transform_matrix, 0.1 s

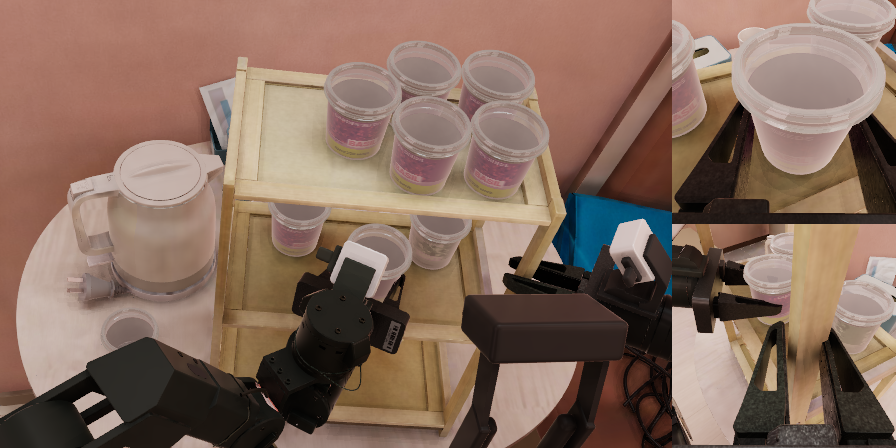R 215 -117 325, 58 80 -13, 81 -59 0, 21. L 271 11 260, 85 -50 -17, -51 -86 0, 56. Camera -250 218 954, 64 -19 -75, -14 -98 13
right matrix: 0.074 0.808 0.584 0.215 0.108 -0.589 0.801 -0.117 0.991 0.004 -0.131 0.325; gripper: 0.021
left matrix: 0.149 -0.508 0.849 0.271 -0.089 -0.861 -0.500 0.011 0.985 -0.001 -0.174 0.260; gripper: 0.056

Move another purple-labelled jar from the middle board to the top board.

right matrix: 0.073 0.808 0.585 0.215 0.109 -0.589 0.801 -0.117 0.991 0.006 -0.131 0.325; gripper: 0.012
left matrix: 0.147 -0.508 0.849 0.271 -0.086 -0.861 -0.501 0.012 0.985 0.001 -0.170 0.262; gripper: 0.050
